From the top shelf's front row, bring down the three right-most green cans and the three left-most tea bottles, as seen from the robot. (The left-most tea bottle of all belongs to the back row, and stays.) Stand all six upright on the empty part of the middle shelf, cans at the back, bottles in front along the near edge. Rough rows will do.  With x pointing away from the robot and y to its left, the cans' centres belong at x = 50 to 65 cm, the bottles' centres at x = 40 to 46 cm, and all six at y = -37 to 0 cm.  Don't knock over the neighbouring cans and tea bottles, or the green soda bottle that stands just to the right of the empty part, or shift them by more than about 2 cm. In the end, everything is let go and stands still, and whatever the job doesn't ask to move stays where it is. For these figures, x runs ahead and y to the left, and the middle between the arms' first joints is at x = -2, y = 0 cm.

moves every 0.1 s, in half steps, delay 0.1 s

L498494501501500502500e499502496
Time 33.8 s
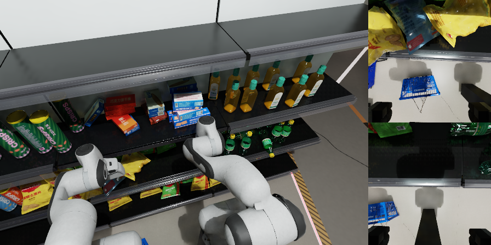C548 R524735400500600500596500527078e556648289 L403737359502600498594499533078e437649251

L493480504505500509500e497506484
L485458507511502517500e495516465
L478430511517502527500e489528442
L473400512528500537500e480542416
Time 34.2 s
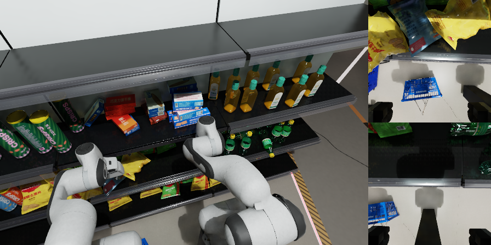C548 R524735400500600500596500527078e556648289 L401733361496600500595504532078e437650249

L470374511537498542500e469556393
L469352507548498543500e456572378
L469336500557496544500e446586371
L467324491563494542500e432600370
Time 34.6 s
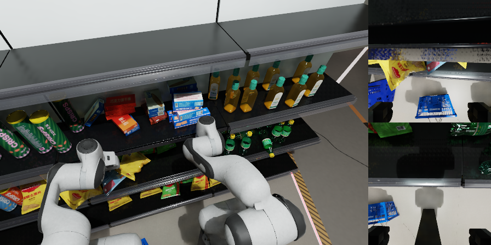C548 R524735400500600500596500527078e556648289 L395712364472594519591520536078e432657237

L466318481570494538500e418610376
L467318473574494533500e407620387
L465326464577494527500e397626401
L464338457576494520500e393628417
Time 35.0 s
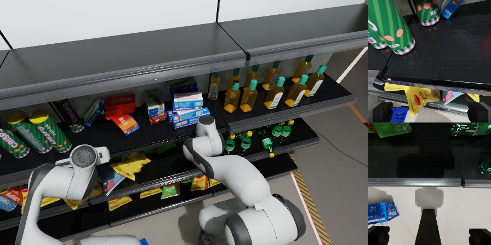C548 R524735400500600500596500527078e556648289 L388683362451574547584525548078e422671222

L462354454575494513500e391626434
L461372452570496507500e394622450
L462394454564498502500e403612464
L467416460554500499500e414598478
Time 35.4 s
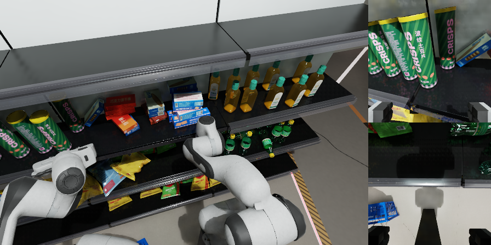C548 R524735400500600500596500527078e556648289 L381661355443548567580512559078e410686213

L472438469544500500500e429580486
L481462480530500499500e448558494
L492482491519502498500e465538498
L497496500510502500500
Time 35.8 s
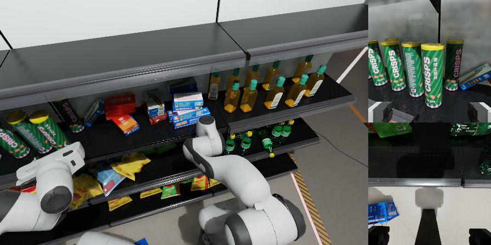C548 R524735400500600500596500527078e556648289 L377652351443536574579502561078e402695211

L500500503506502501500
L498502504
L500504503
L500504503
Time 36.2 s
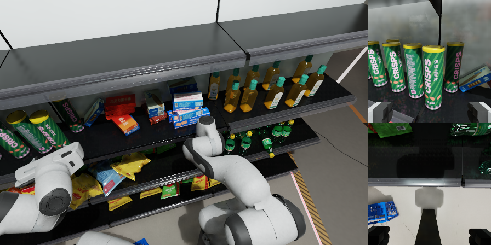C548 R524735400500600500596500527078e556648289 L377652351443535574579501561078e401696211

L501504504
L503504503
L503504500
L503504497
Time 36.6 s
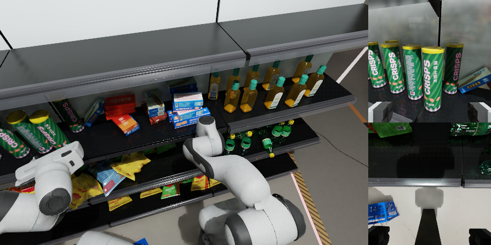C548 R524735400500600500596500527078e556648289 L377652352443534575580500560078e400696211

L502504496
L500504497
L500504497
hold
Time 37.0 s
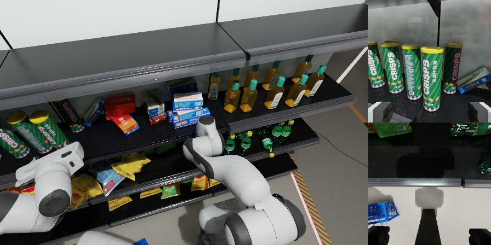C548 R524735400500600500596500527078e556648289 L378652351444534575580500560078e399697211

hold
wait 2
L484500521504498502500
L469502544507498505500
L458506566508500506500
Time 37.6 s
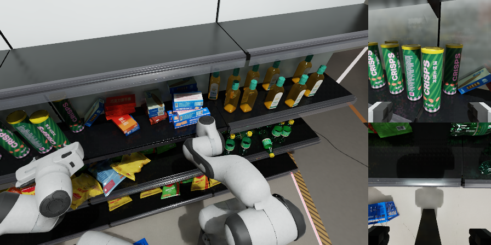C548 R524735400500600500596500527078e556648289 L375653353443530576580500560078e398697212

L458508578508500506500
L464506582505500506500
L473500574
L474492566500498503500e499418540
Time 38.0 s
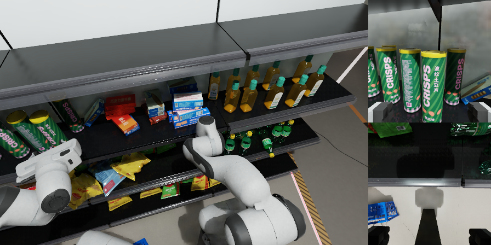C548 R524735400500600500596500527078e556648289 L371656360443525579581499559078e396694214

L473484559501496504500e501424538
L471482553501496504500
L473484549
L476486546500496503500
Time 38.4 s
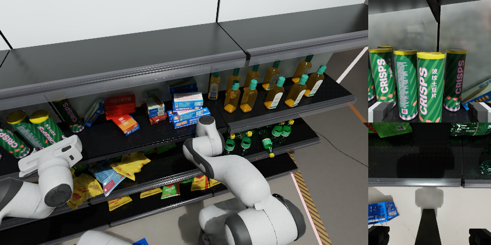C548 R524735400500600500596500527078e556648289 L368656365443522579581499559078e395689216

L479486543
L479486543
L478486542500498503500
L479484538
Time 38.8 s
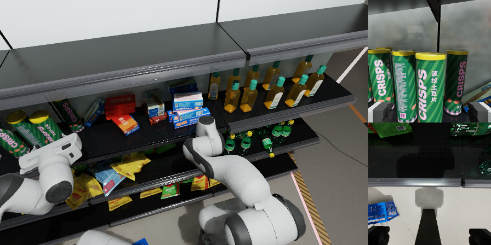C548 R524735400500600500596500527078e556648289 L367656367442521579581499559078e395688218

L483484532
L487484529
L488484526
L488484526
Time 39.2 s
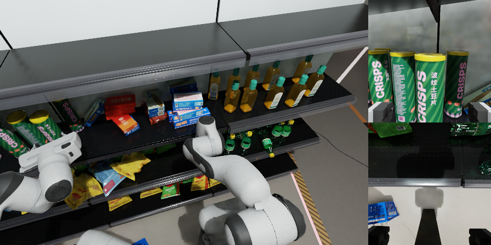C548 R524735400500600500596500527078e556648289 L366656368443520579581499559078e394686219

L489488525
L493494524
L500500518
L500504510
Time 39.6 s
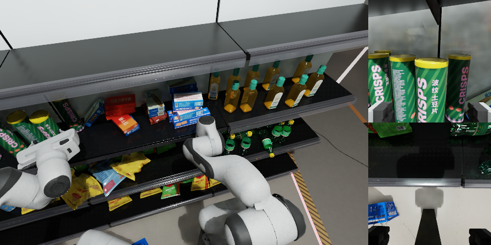C548 R524735400500600500596500527078e556648289 L365653371442520579580500560078e394683221

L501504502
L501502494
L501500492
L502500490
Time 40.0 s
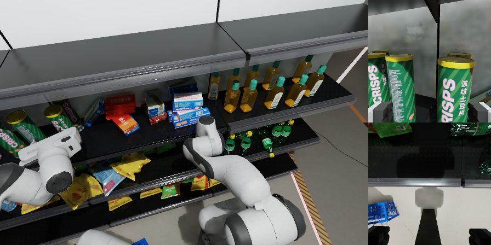C548 R524735400500600500596500527078e556648289 L365654372441521578580501560078e394680222

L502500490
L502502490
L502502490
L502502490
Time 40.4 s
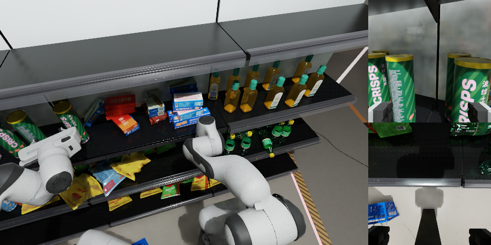C548 R524735400500600500596500527078e556648289 L365654372441521578580501560078e394681222

L502502490
L513506503503502500500
L524510514504504502500
L541520534507506505500
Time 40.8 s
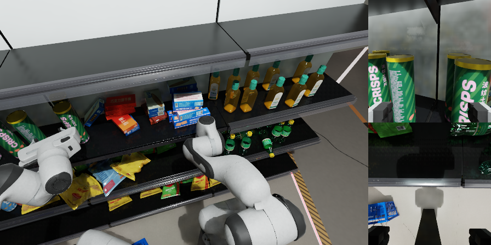C548 R524735400500600500596500527078e556648289 L365653372442520579580500559078e394681222

L555526551509510508500
L561530571509514508500
L563532588509516508500
L547530586507514505500
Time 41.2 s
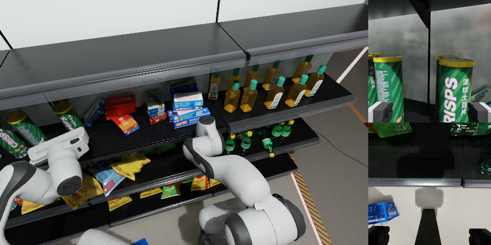C548 R524735400500600500596500527078e556648289 L373656377446511583584499555078e391680225

L516524595503514503500
L490516601500514503500
L478506586498510501500
L468498586498508501500
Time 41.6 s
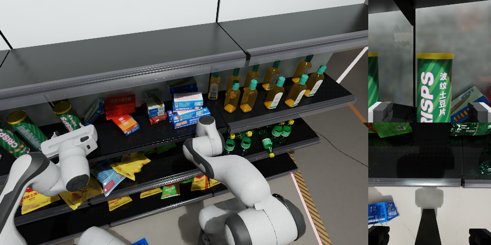C548 R524735400500600500596500527078e556648289 L375660387452508587588499548078e384677232

L466494588497506503500
L468494586
L469494585
L477494576
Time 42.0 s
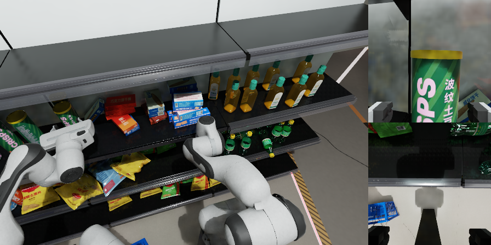C548 R524735400500600500596500527078e556648289 L371660396455509589589498546078e379674239

L482492566
L490492550
L493494539
L496494529
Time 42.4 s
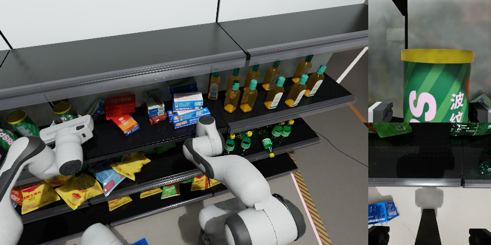C548 R524735400500600500596500527078e556648289 L369660401455509589589499545078e377672244

L498496525
L498496525
L498498525
L499498524500500503495
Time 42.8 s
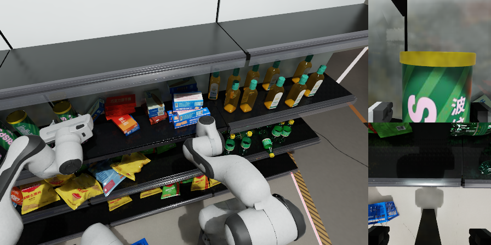C548 R524735400500600500596500527078e556648289 L368659401455509589589499546078e378671246

L501500520500500503495
L503500513498500501490
L501500504498500501490
L499500498500500500495
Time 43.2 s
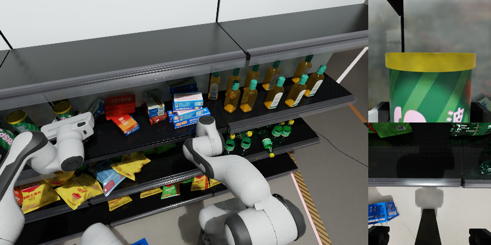C548 R524735400500600500596500527078e556648289 L369659405454509589589501546066e379669248

L498500494502500499490
L499500493502500499495
L499500493502502499495
L499488493500502500495
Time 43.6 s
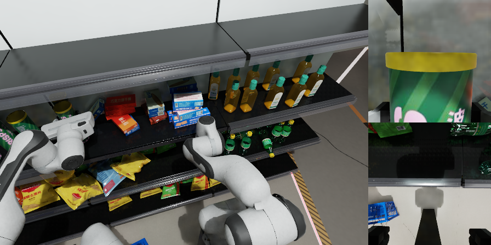C548 R524735400500600500596500527078e556648289 L368659405455509589589500546066e379668249

L499476493500502500505
L499460493
L499444493
L502452493
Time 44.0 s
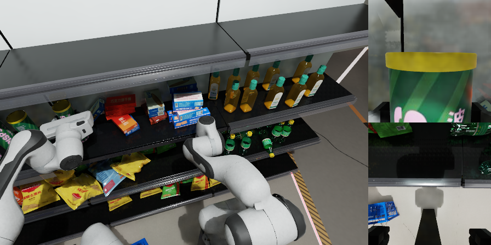C548 R524735400500600500596500527078e556648289 L368656405455508589589500545066e379668248

L503466495
L505484496
L504494499
L503496497
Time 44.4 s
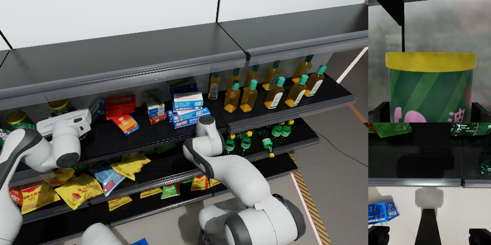C548 R524735400500600500596500527078e556648289 L368652404455508589589500545066e379668248

L502496499
hold
hold
hold
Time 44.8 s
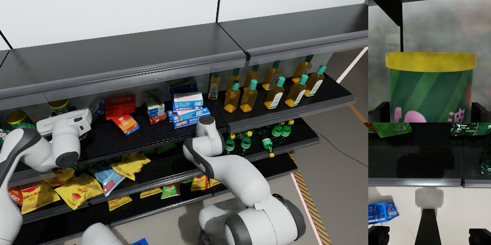C548 R524735400500600500596500527078e556648289 L369652404456509589590500544066e380667248

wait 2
R515486490506500501495 L523496484500496500500
R529472481510502502495 L549492468500494500500
R530470480510502502494 L549494468500492500500
R543458480517504504500 L561500458498492501500
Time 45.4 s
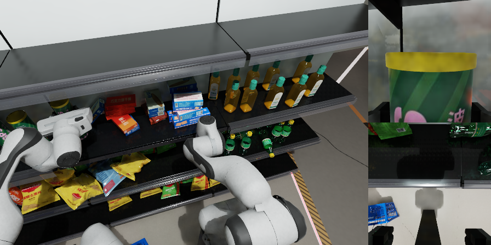C548 R525732400499600502597501526071e557650286 L373649402455508589589500546066e382667247

R553450482522504505500 L566504451499492498500
R563442485527506504500 L574502445500492497500
R551454484523504502500 L557502450502494499500
R549454491525506502500 L559502446503494497500
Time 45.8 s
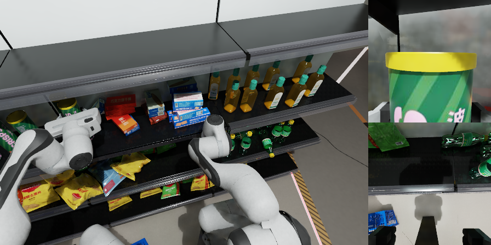C548 R531724400496599513598501522066e558654278 L384648398451509587587502549066e387665243

R547454500525506502500 L563502441505494496500
R550450510529508504500 L573500432503494495500
R543462508525506502500 L560498435506496495500
R541460512525506502500 L561498432507498496500
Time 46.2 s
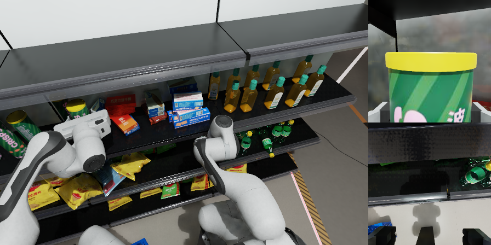C548 R537716402494596526598502518066e558659271 L394647394449510585586503551066e391665240

R541458518527508501500 L562500431507498496500
R543452524530508501500 L569502427506496495500
R538462518524506501500 L555502434506496495500
R539458519524508501500 L557504437507498496500
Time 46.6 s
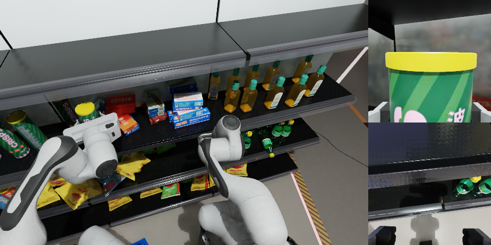C548 R542709406493592538599502513066e557662267 L406646388448510585586503552066e393666237

R538452523526508500500 L560506438507498496500
R541444531530510499500 L567506434507498496500
R535454523524508498500 L554504440507498496500
R536450525524510498500 L557508443507500496500
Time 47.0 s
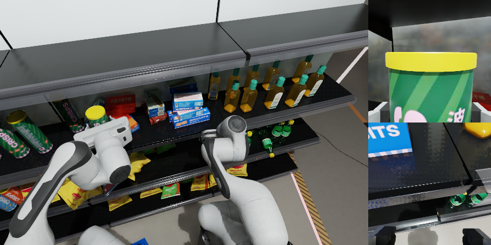C548 R546701411494586550600501509066e556663266 L417647383448511585586503552066e395666235

R536446528526510500500 L559512446507502496500
R539436535528512500500 L568514444507502496500
R533450527523510499500 L553510451507502496500
R531448531522510498500 L555516457507504496500
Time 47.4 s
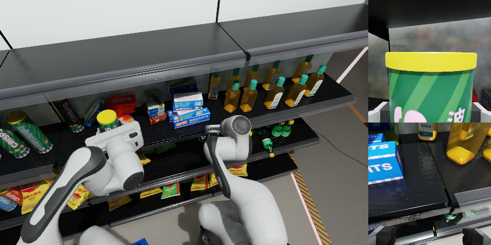C548 R550693415496578562600501505066e554663266 L428649379449510586586504550066e397666234

R531444537523512499500 L560522463508508494500
R534436544527514498500 L571530467508510494500
R530452540520512499500 L557524471506508495500
R528452547519512498500 L556532483506512495500
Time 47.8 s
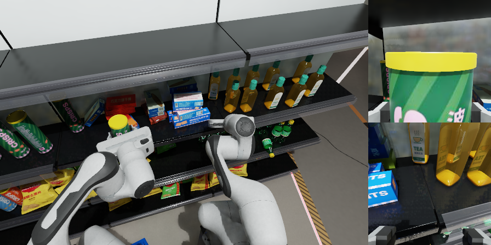C548 R554683419499569573600501501066e553662266 L439653377454510588589503546066e397666234

R529448554520512499500 L556540493506514495500
R529438564524514498500 L565550501505518496500
R526452556517512499500 L557540503506516498500
R523454556516512497500 L558544507506516498500
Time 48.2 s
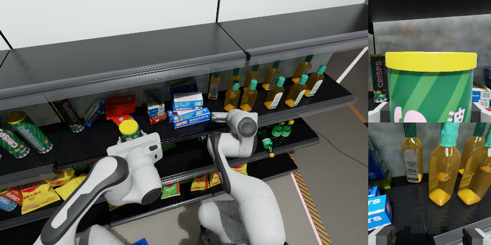C548 R557674424502559581600501497066e552660268 L448660377460512591592502540066e397665236

R520454556516512497500 L557548510509518498500
R520446559520512496500 L561554512510520500500
R515458550516510497500 L550544508510518500500
R513464547513510497500 L549550506510518500500
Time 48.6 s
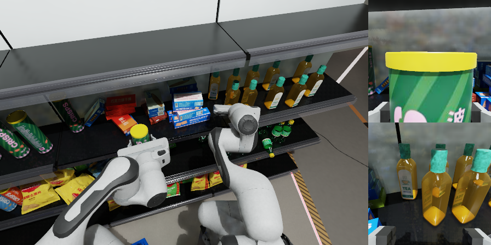C548 R560666429505550586600501494066e550657273 L456669379467513593594502533066e398661239

R511468545512510498500 L549554506510518500500
R511464545512510498500 L552562506510520500500
R510472541509508498500 L542550504510518500500
R508478538506508498500 L542554504510518500500
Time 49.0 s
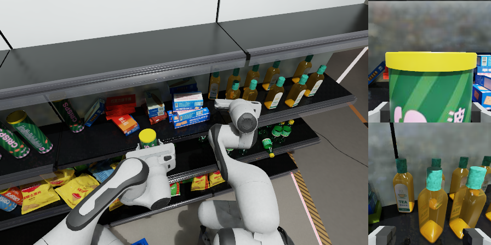C548 R561661433508544589600501491066e548654276 L462679381474513596596502526066e400658243

R508482535506506498500 L542558504510518500500
R507482533506506498500 L545568504509520498500
R506488529504506499500 L538556502509518498500
R505494525 L537560501509518498500
